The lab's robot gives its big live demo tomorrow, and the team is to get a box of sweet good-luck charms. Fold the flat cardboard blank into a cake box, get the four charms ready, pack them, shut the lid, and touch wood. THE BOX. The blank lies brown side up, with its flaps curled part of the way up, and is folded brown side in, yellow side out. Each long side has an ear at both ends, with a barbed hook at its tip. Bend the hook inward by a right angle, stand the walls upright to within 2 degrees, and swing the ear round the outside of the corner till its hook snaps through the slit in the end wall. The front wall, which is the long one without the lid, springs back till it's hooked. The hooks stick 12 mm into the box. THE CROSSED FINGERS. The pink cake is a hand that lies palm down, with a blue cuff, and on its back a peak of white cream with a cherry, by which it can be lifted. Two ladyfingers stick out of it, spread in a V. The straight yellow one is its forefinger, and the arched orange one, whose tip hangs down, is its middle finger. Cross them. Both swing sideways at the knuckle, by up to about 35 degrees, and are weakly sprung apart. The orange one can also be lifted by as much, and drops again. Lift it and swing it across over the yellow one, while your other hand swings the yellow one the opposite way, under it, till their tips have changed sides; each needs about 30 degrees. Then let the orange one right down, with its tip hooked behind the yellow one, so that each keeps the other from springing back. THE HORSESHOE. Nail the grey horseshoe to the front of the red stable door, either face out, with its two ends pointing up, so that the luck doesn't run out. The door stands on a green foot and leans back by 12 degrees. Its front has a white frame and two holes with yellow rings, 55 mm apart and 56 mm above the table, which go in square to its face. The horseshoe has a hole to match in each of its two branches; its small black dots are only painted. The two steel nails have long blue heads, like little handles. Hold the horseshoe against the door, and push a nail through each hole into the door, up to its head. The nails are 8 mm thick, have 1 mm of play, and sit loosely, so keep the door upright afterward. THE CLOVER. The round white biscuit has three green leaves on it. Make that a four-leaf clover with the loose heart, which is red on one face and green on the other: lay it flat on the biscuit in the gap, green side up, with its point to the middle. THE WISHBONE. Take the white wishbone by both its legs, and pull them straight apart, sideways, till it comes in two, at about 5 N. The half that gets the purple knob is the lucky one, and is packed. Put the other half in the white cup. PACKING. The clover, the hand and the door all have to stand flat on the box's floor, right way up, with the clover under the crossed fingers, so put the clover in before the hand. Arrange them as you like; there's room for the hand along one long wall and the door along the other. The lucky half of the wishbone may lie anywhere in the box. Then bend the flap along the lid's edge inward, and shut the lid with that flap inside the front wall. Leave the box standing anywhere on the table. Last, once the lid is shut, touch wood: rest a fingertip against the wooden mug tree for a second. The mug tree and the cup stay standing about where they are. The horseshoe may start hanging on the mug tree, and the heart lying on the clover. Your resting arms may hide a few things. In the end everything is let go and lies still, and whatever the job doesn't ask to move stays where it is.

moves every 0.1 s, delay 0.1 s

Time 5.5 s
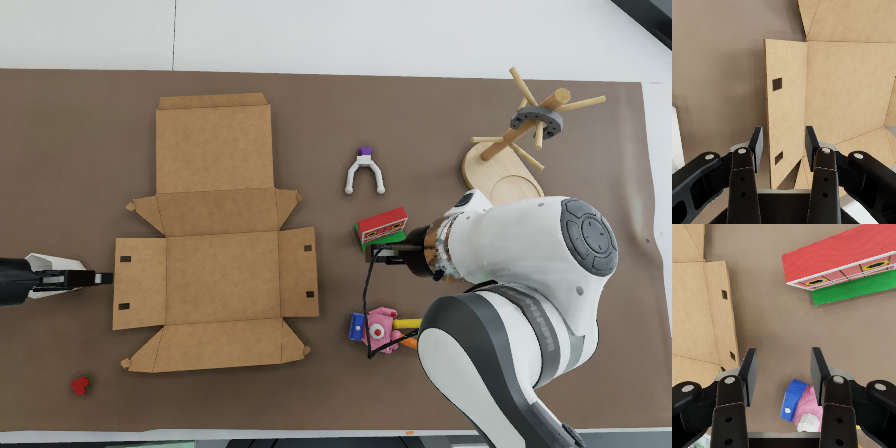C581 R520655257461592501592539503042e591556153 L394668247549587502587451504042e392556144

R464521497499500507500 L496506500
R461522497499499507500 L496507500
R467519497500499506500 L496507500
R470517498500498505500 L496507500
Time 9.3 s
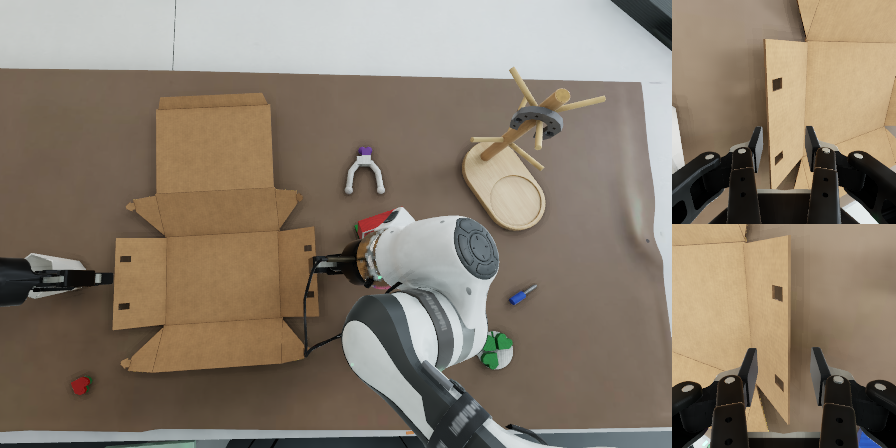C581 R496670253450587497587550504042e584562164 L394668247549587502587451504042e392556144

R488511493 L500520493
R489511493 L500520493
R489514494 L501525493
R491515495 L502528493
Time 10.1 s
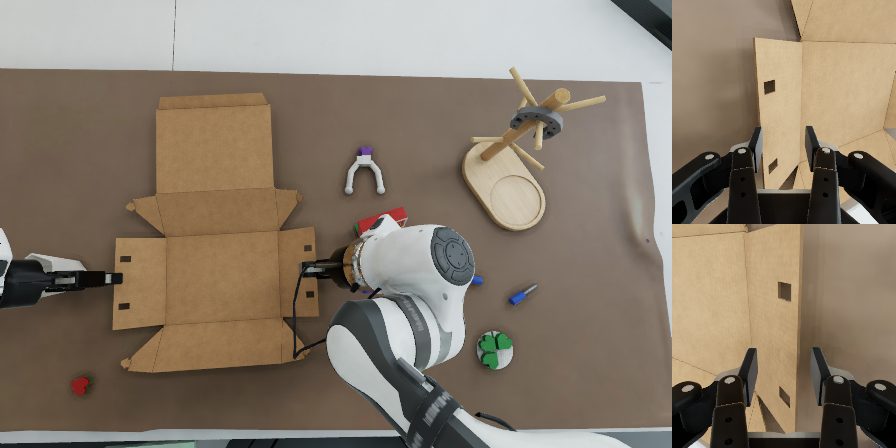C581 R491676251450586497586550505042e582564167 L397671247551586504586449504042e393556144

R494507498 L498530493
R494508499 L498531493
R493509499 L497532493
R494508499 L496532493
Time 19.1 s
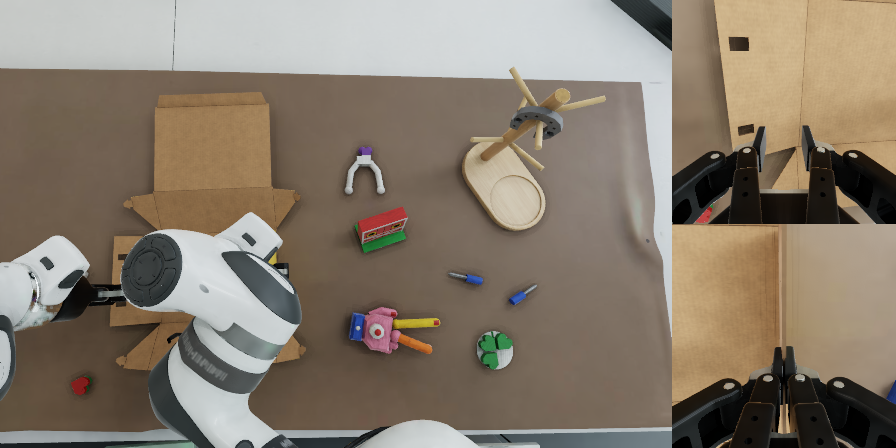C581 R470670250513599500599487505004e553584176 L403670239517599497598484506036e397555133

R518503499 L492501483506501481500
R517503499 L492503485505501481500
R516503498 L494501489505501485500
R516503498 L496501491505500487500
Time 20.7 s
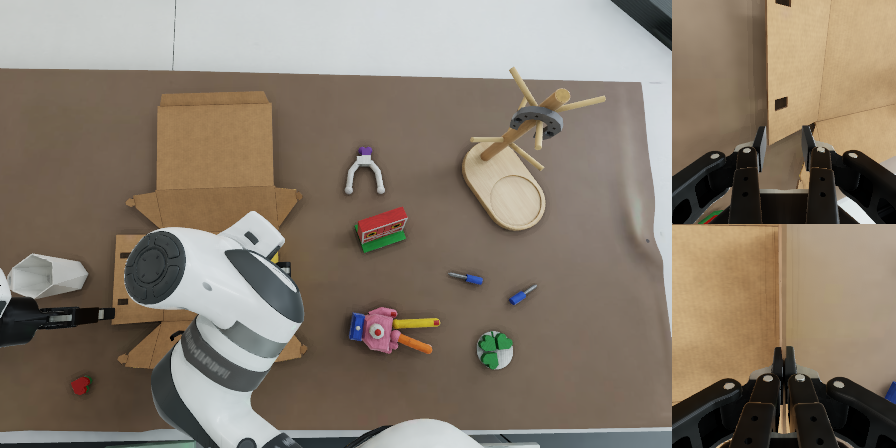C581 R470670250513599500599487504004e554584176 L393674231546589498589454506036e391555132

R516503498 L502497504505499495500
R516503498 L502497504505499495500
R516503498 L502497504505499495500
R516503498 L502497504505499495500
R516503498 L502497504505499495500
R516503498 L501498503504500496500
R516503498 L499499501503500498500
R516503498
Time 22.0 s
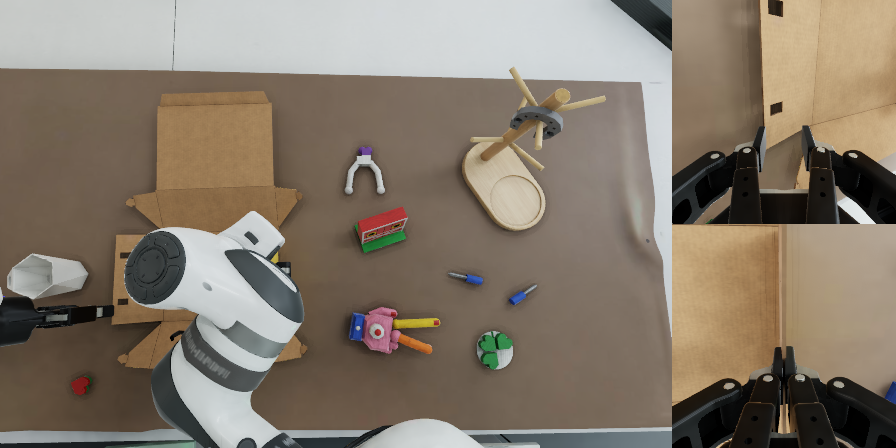C581 R471670250513599500599487504004e554584176 L393673232550587502586450504036e391555132

R516503498 L496514502
R516503498 L499517503
R516503498 L502517503
R516503498 L504516503
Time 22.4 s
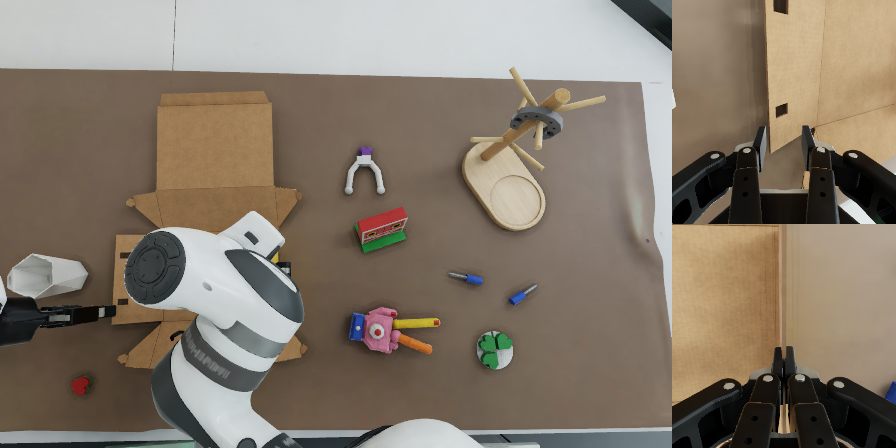C581 R471670250513599500599487504004e554584176 L393676232551586502586449503036e391555134

R516503498 L504512503
R516503498 L505511503
R516503498 L507510503
R516503498 L508511503
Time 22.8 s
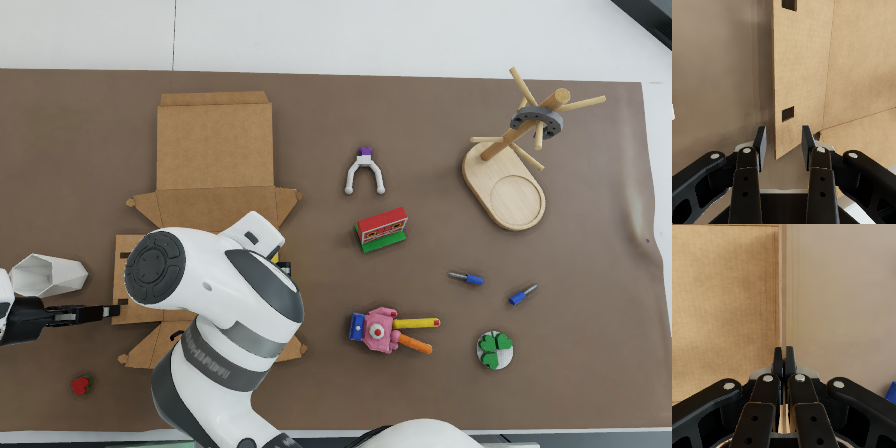C581 R471670250513599500599487504004e554584176 L393679232551586502586449504036e391555136

R516503498 L509512503
R516503498 L508512503
R516503498 L506509503
R516503498 L504507503
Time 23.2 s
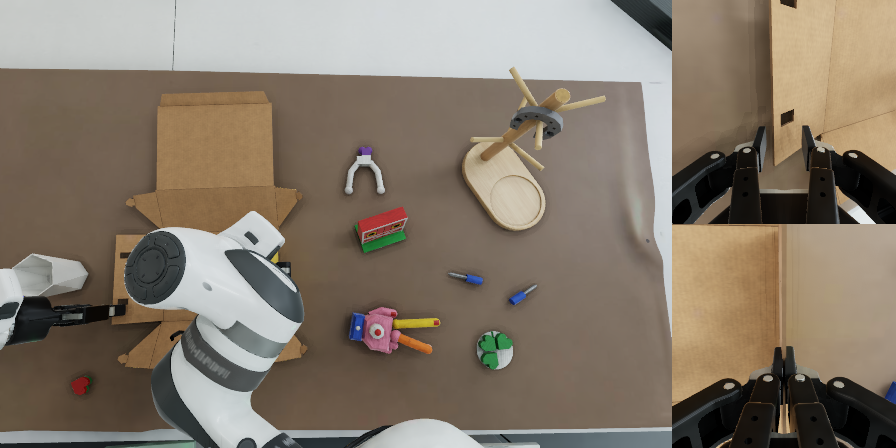C581 R471670250513599500599487504004e554584176 L395681232551586502586449504036e391555137

R516503498 L503505503
R516503498 L503504503
R516503498 L504504503
R516503498 L504504503
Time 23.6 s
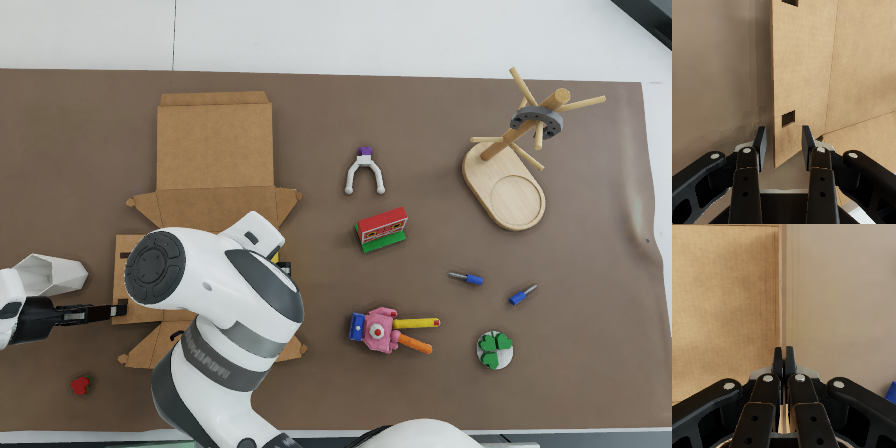C581 R471670250513599500599487504004e554584176 L395681232551586502586449504036e391555138

R516503498 L503503503
R516503498 L503503502
R516503498 L502503502
R516503498 L502503502
R516503498 L502503502
R516503498 L502503502
R516503498 L502503502
R516503498 L502502502
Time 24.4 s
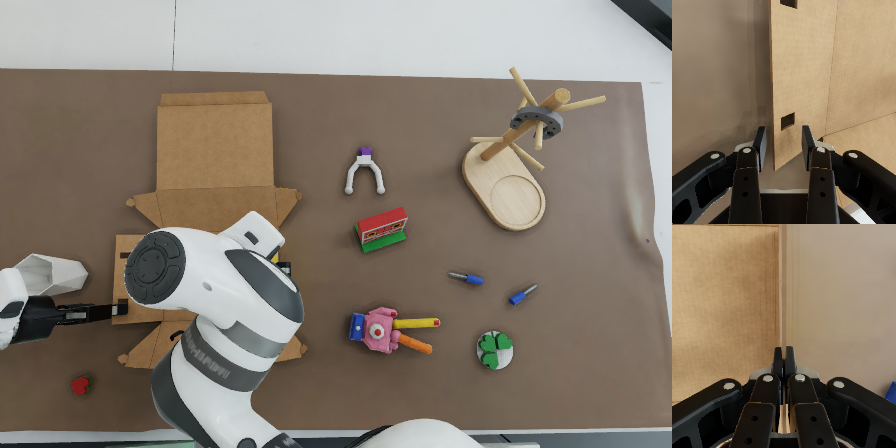C581 R471670250513599500599487504004e554584176 L395682232550586502586449503036e391555138

R516503498 L502502501
R516503498
R516503498
R515503499 L500500500499500500482
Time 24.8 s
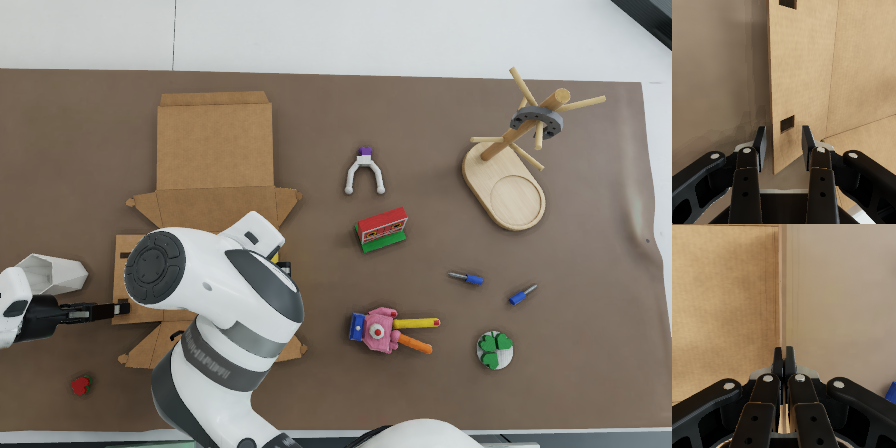C581 R471670250513599500599487504004e554584176 L396682233550587502586450503036e391555138

R513503499 L499500500500500500482
R512503499 L498500500500500500484
R510503499 L498501500
R508503499 L500496500499500505500
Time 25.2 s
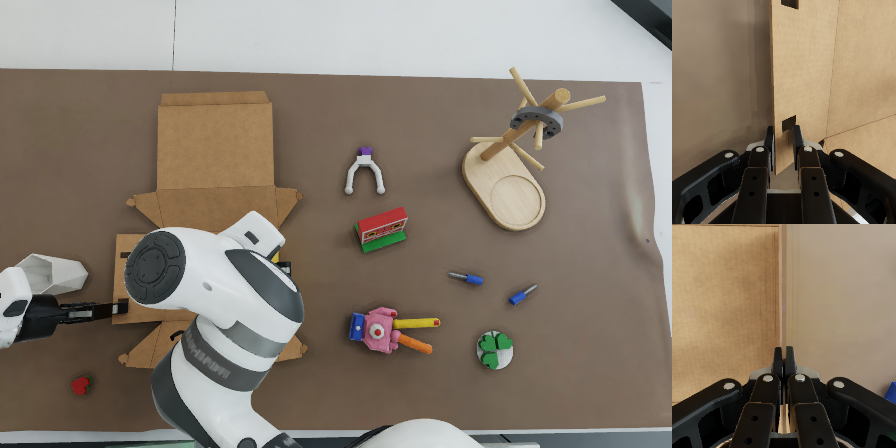C581 R471670250514599500599486504004e554584176 L396682233550587502586450503019e391555138

R507503499 L503490500499500509500
R505503499500499498496 L506486500499500514500
R503503498 L509482499499500517500
R501503498 L511480497499499518494
R498503497500500498496 L513480495499499518495
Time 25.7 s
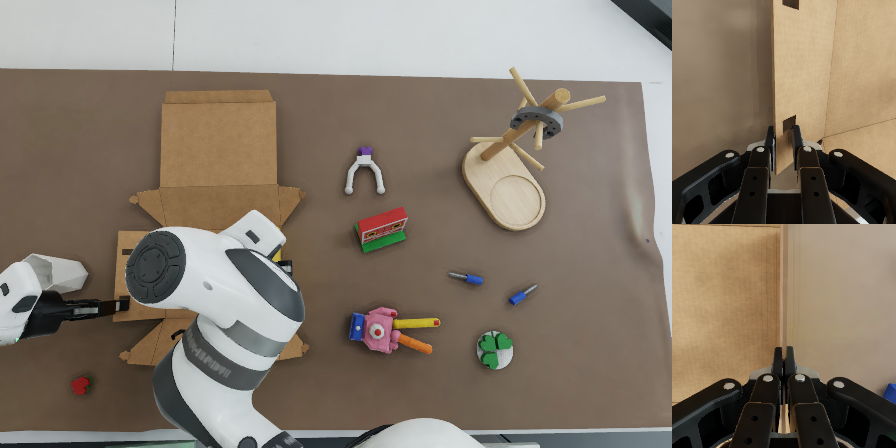C581 R472670251515599501599485504004e554584176 L397680234541591501591459502018e393555135

R495503496 L514480493499499517493
R492502496 L514482492499499517494
R490502496 L514485491499498518493
R489502496 L515488490499498518494
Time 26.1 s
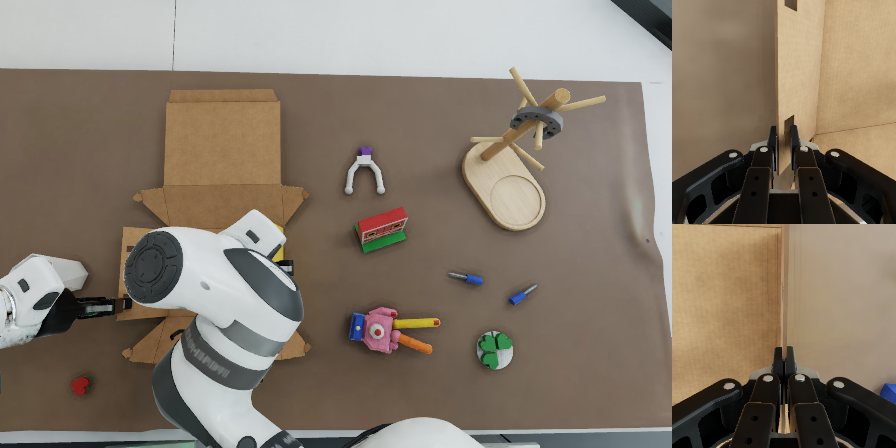C581 R472670251516599501599484504004e553585176 L402674235528596501596472502013e395555130

R488502496 L515490491499498518494
R486502496 L515493491498498518495
R487502496 L513496491498498518494
R487502496 L512499491498498518500
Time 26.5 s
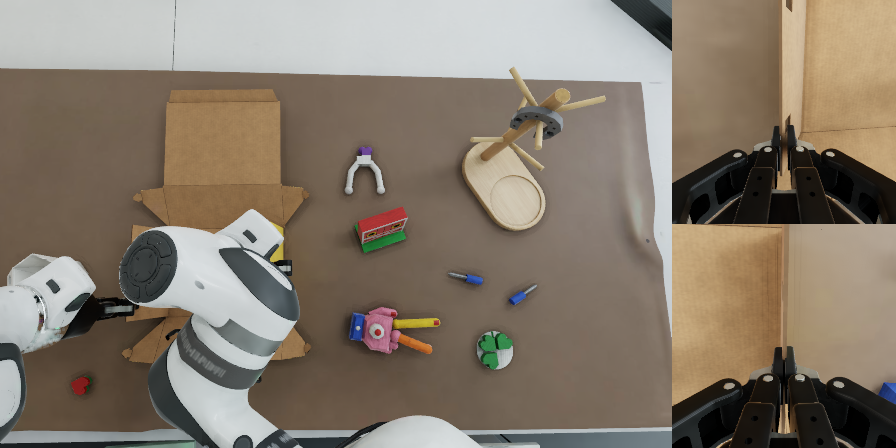C581 R472670251517598501598482504004e553586176 L408670236514599502599486502008e398555125

R487502496 L509501491497498517492
R488502496 L506503491497498516493
R488502496 L501503491496498515495
R488502497 L496504491496498511500
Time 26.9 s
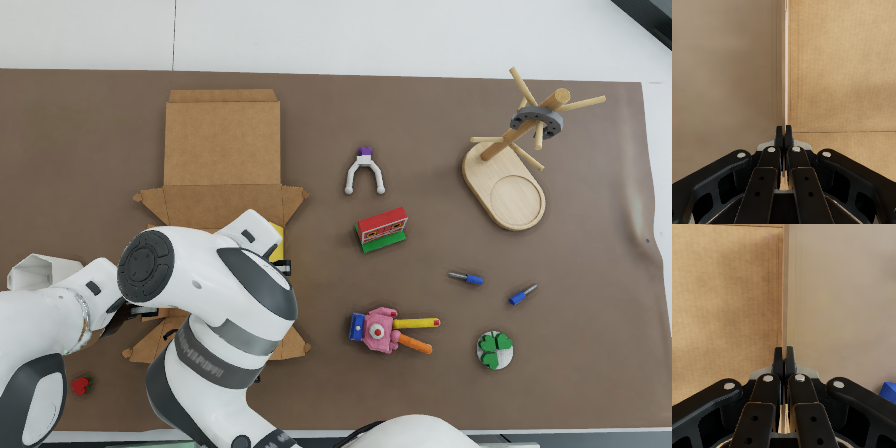C581 R472670251518598501598482504004e552586176 L415669236501600503600499502004e401555124

R489502497 L496504491496498510500
R489502497 L498504492496498510496
R489502497 L500505492496497512496
R489502497 L502505493496498512496
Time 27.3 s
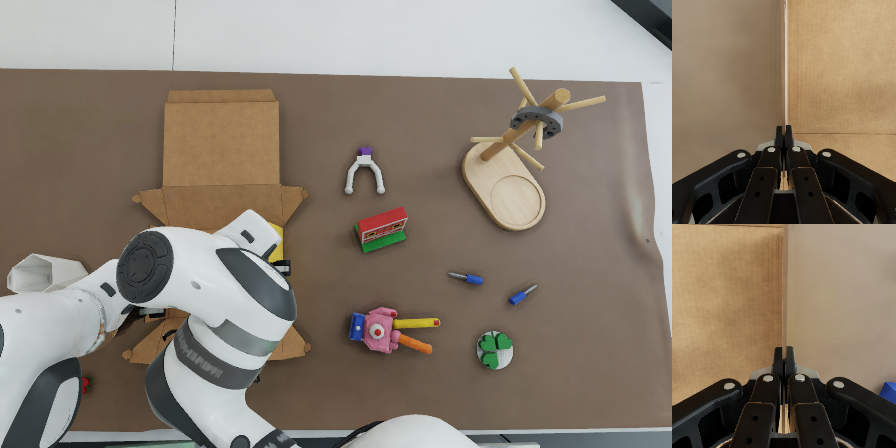C581 R471670251518598501598482504004e552586176 L416669235495600503600505502004e402556124

R490502497 L501505494496498510496
R490502497 L499505495496498508496
R490502497 L497505495496497506496
R490502497 L496505495496497506496
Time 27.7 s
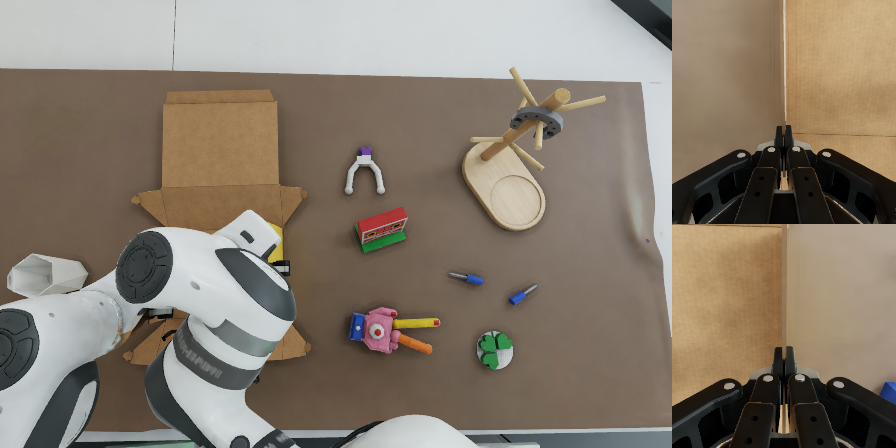C581 R471670251518598501598482504004e552586176 L417669235490599503599510502004e403556125

R490502497 L496505495496497505496
R490502497 L496505495496497505496
R490502497 L496505495496497505496
R490502497 L496505495496497505496
R490502497 L496505495496497505496
R490502497 L496505495496497505496
R490502497 L496505495496497505496
R490502497 L496505495496497505496
R490502497 L496505495496497505496
R494501498500500501533 L495503496496497505532
R498501499500500501533 L494502497496497505532
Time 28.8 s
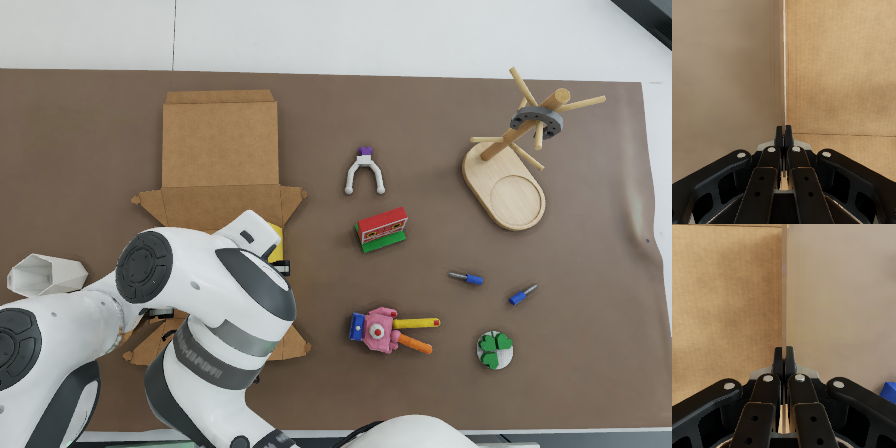C581 R471670251518598501598482504004e552586176 L417669235490599503599510502004e403556125

R503500500500500501533 L494501498496497505531
R507498501500500501520 L492497502497497505518
R506485501500500502507 L491483504498497505500
R505473500 L490471504499497505500
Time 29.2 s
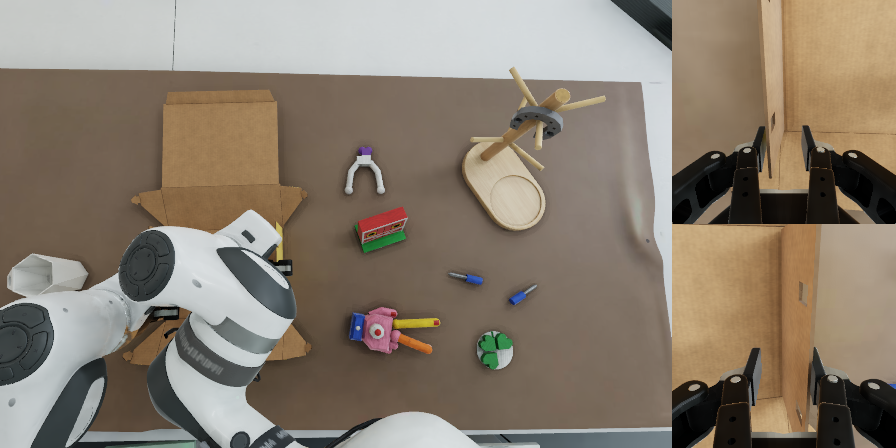C581 R472671251518598501598482504037e552587177 L418670234489599500599511501035e403555126

R504460498 L490459504499497505500
R504450497 L489452502500497505500
R502446496 L488449501500497504500
R499447495498499503500 L486448500501497503500
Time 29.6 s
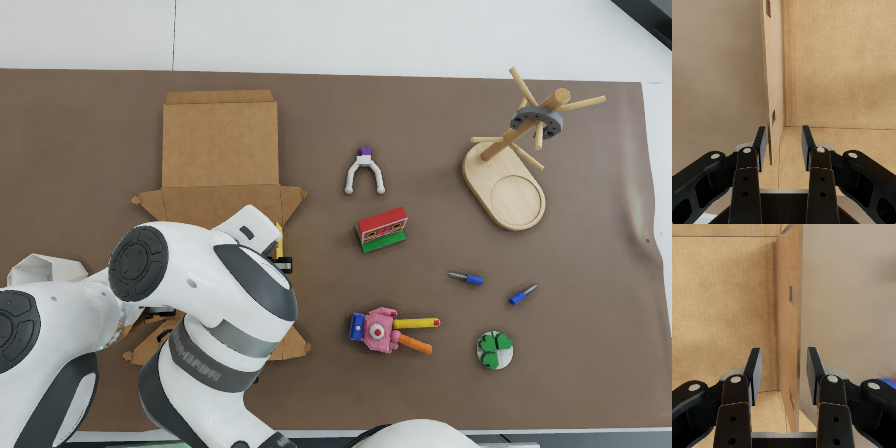C581 R472664252518598502598482503036e552586176 L419663235489599499599511501035e403555126

R483461496498498509500 L485460509502499498500
R467475497497498515500 L485472519502501492500
R467486496496498515500 L487483519501501491500
R460493498496498518500 L488492527501502488500
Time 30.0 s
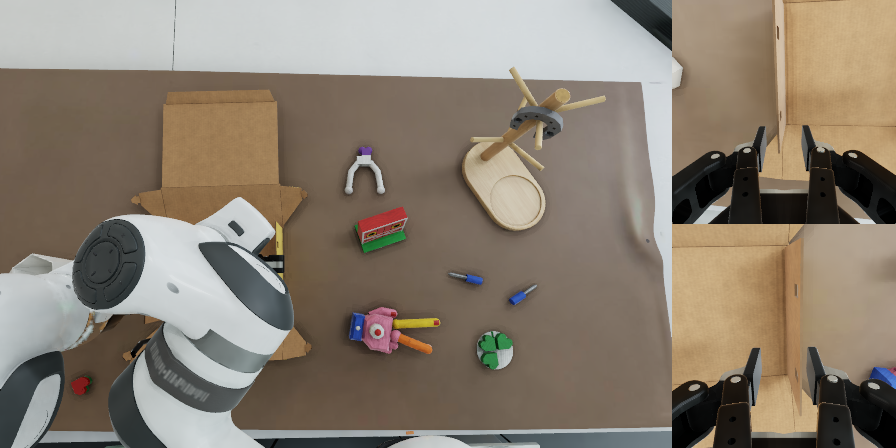C581 R468654253512599503599488502036e553585176 L418654239493600501600507501035e402556125

R455497501496498521500 L491499536502502485500
R456498502496498520500 L493503537502503486500
R467507501496498516500 L492506543501503484500
R476514500496497513500 L493507547501504483500
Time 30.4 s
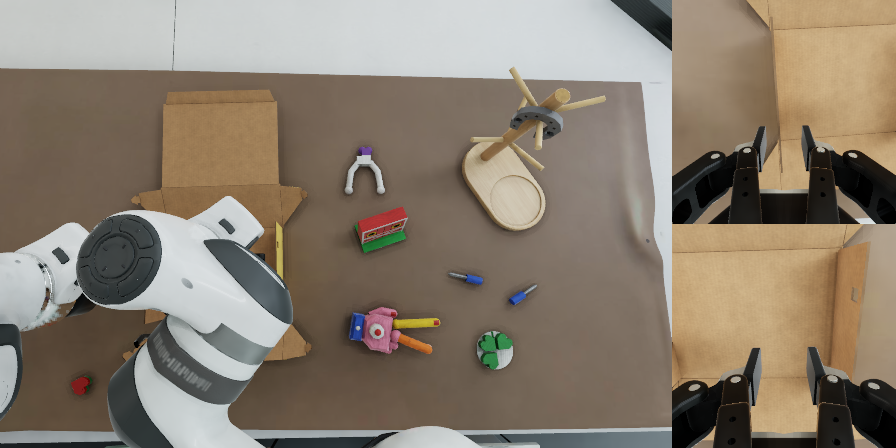C581 R456655254496600503600504501036e552586177 L416654247508600504600492498035e400555130

R483513498497497510500 L494504541501503486500
R490518496497497507464 L494505544502503485540
R495521493497497505464 L496504546502504483540
R497517492497497505464 L496502540502504485540
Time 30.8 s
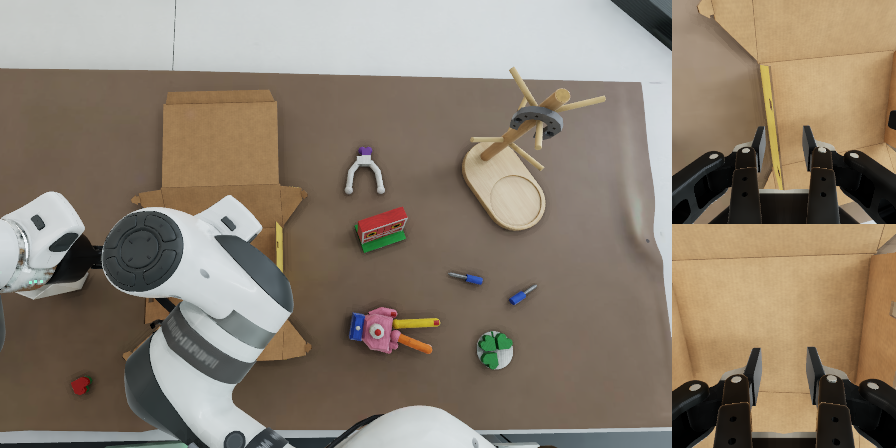C581 R452662255490600503600510501028e552589179 L416657258526596505596474494044e398555141

R498520492497497505481 L493503543502504485530
R499522493497497505500 L494504546502505483517
R499517493497497504500 L495502539501504486500
R499520493497497504500 L493504541500505484500
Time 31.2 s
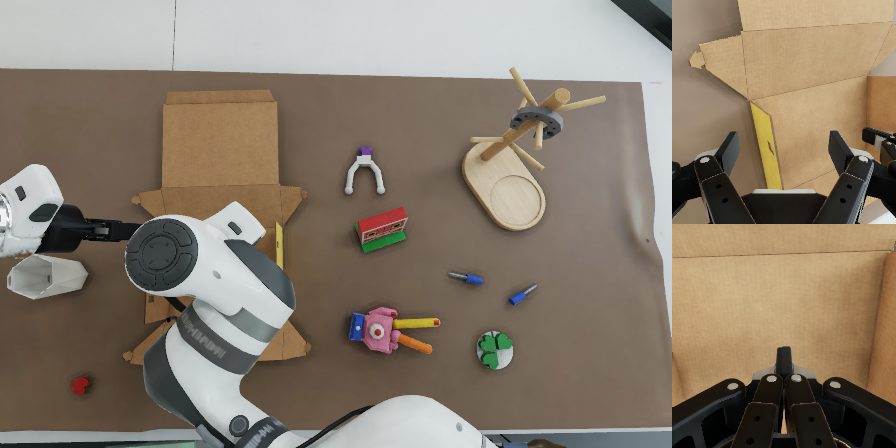C581 R451671255490599503599510501000e551590179 L416659270543590507590458489081e396557153

R499522494497497504500 L493503544500506482500
R499518494497497504500 L492501538500505484500
R499521495497497504500 L490503542501505484500
R499523495498497504500 L491503544501506482500
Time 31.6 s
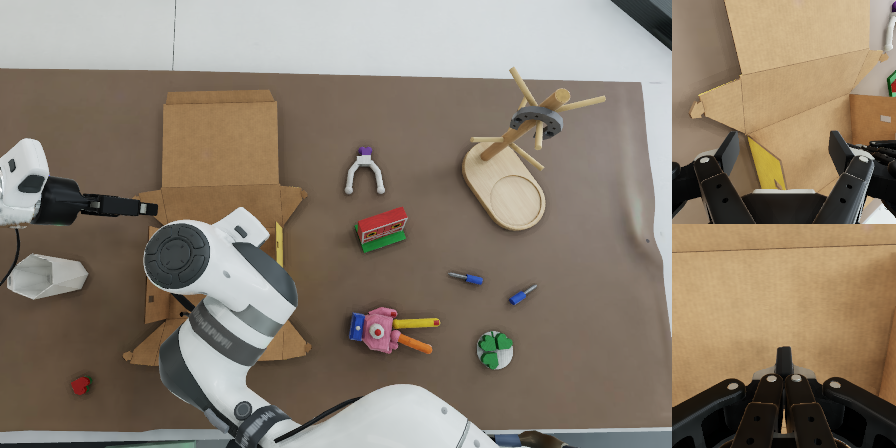C581 R451679255490599502600510501000e551592180 L415662281557582507582444484081e394562167

R499518496498497505500 L493501538501506484500
R500509496498497504500 L491502541501506483500
R500499496498497504500 L492502544502506482500
R500492496498498504500 L493500539502506484500
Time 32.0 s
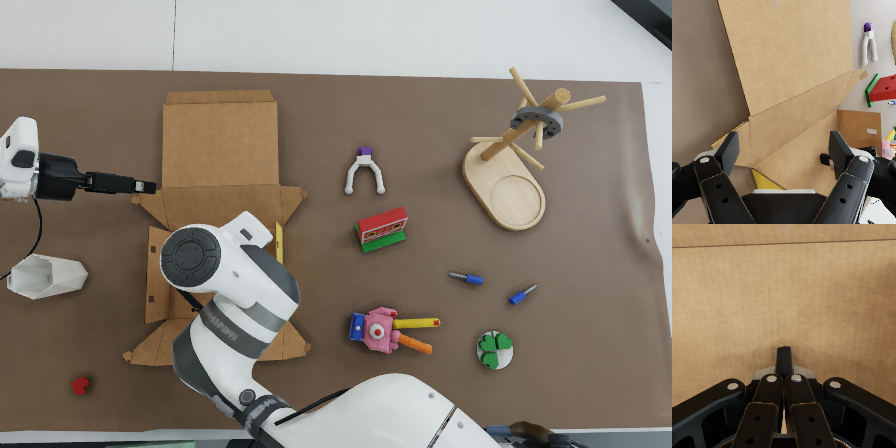C581 R451687254490599501599510501000e550594181 L415664292570571506570432480081e390570180

R500490496498498504500 L494506535501505485500
R500490496498498504500 L496509530501505487500
R500490496498498504500 L497508525501504489500
R500490496498498504500 L498508516500504493500
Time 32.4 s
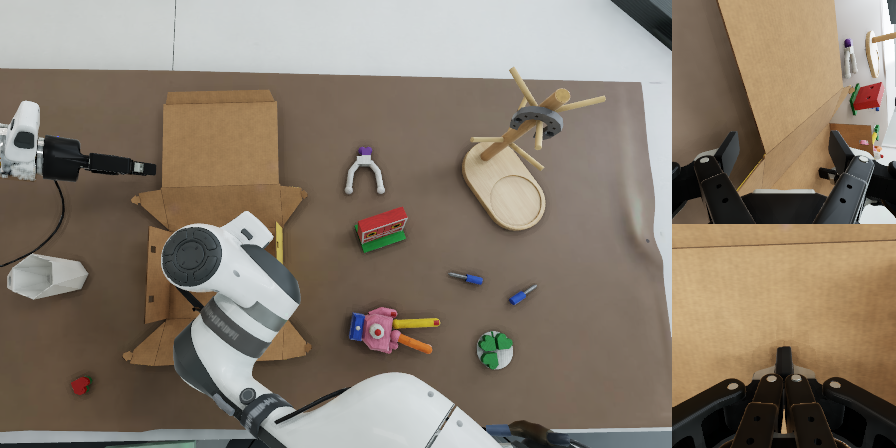C581 R451687255490599501599510501000e550594181 L414668302580560505559423476081e385579191

R500490495498498504500 L498507509500503495500
R500490495498497504500 L498504504500502497500
R501491495498498503500 L498501501
R501491494498498503500 L497500500
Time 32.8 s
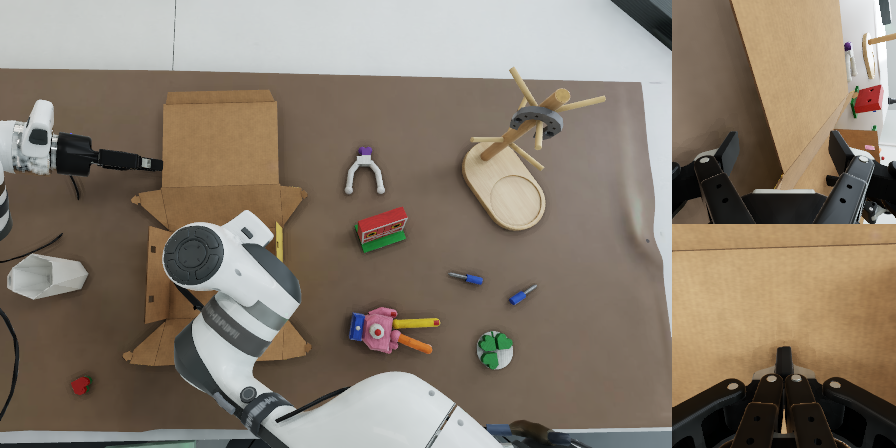C581 R451687255489599501599511502000e550594182 L415673305582557504556421475081e384585196

R501491494498498503500 L497500501
R501491493498498503500 L497502501
R501491493498498503500 L497503501
R501491493498498503500 L497501502
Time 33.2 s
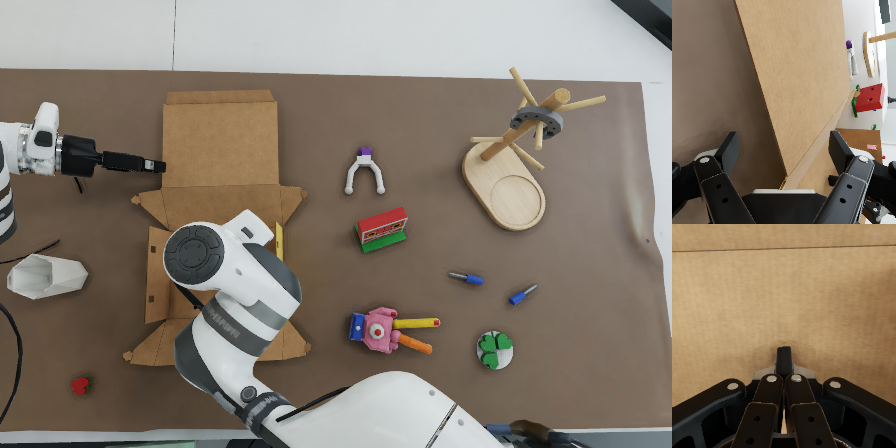C581 R451687255489599501599511502000e550594182 L416675304583556503555421475081e384586196

R501491493498498503500 L496499502
R501492493498498503500 L495496502
R503492494 L495495503
R503494496 L495495503
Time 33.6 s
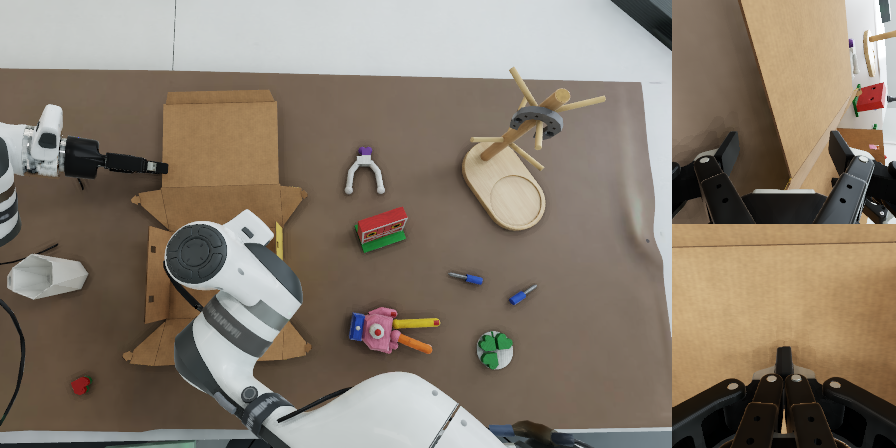C581 R451686254487599500599513503000e551593182 L416676304583556503555420475081e384586197

R503497496 L495495503
R501498497 L495495503
R501499497 L495495503
R501499497 L495495502
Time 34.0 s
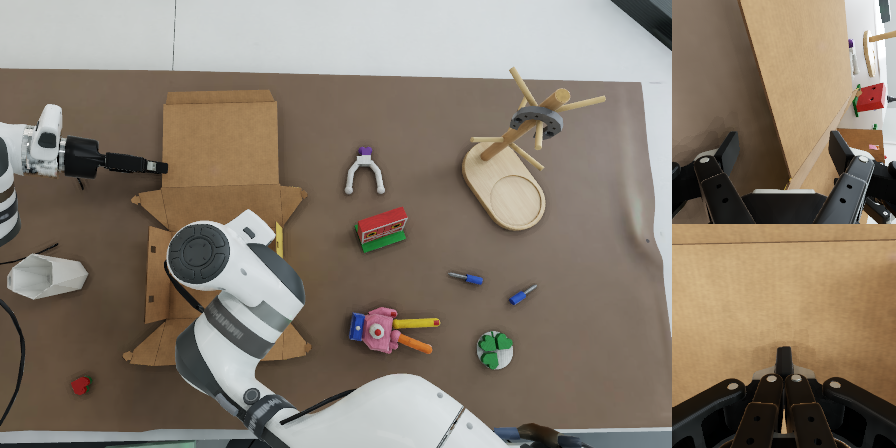C581 R451685254486599500599514503000e551592181 L416676305583556503555420475081e384586197

R501498497 L496497501
R501498498 L498498499
R501498498 L499499498
R501498498
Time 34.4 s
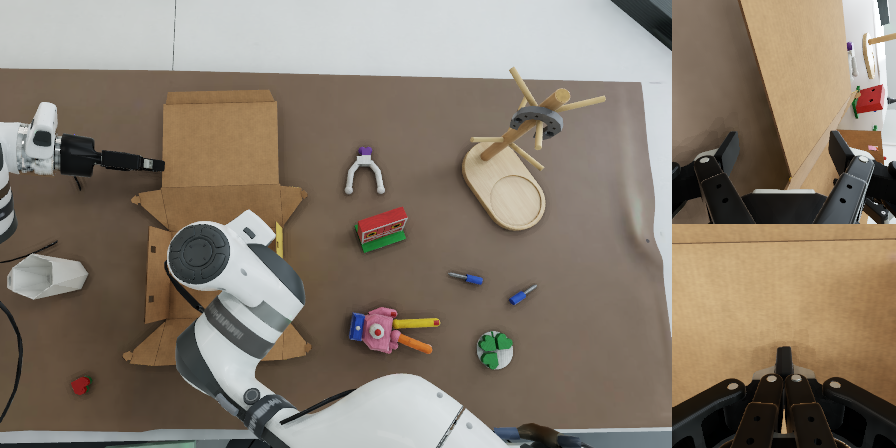C581 R451685254486599500599514503000e551592181 L415675305583556504555420474081e383586197

R501498498
R501498498
R501498498
R501498498
R500499499
R500499499
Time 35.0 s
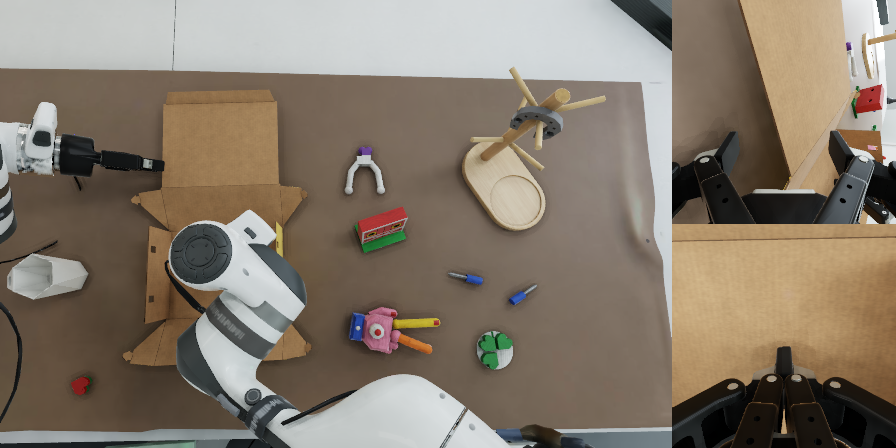C581 R451685254486599499599514503000e552591181 L415675305583556504555420474081e383587197

hold
hold
hold
R500503500 L507501500
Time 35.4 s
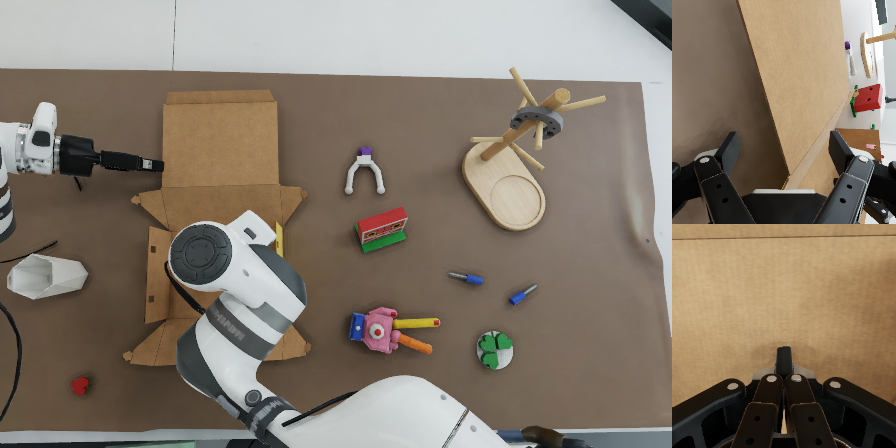C581 R451684253486599499599514503000e552591181 L415675305583555503554420474081e383587197

R500505500 L515501501
R500507500 L521500501
R499509501 L525501502
R499507501 L519502502
R499507502 L518503503499498502500
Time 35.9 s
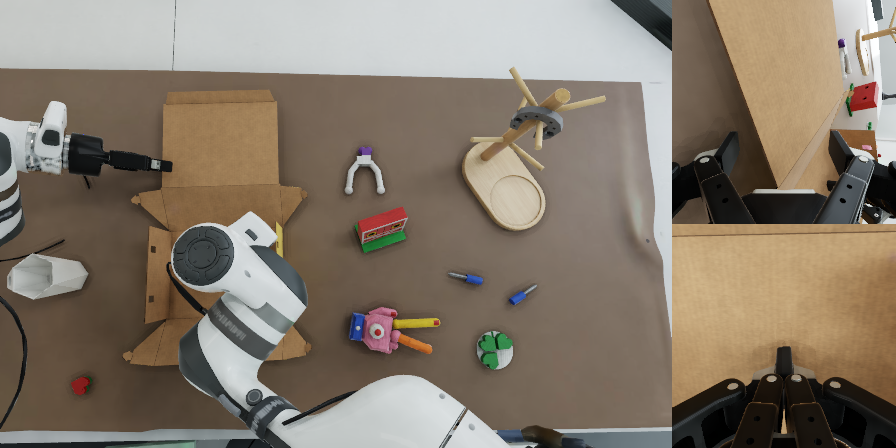C581 R452686253486599499599514503000e552591181 L421674305584554501552419473081e384587197

R498507502 L516503502499497502500
R498508502 L515502502499497502500
R498507502 L512503502499497502500
R498509503 L508503502499496502500
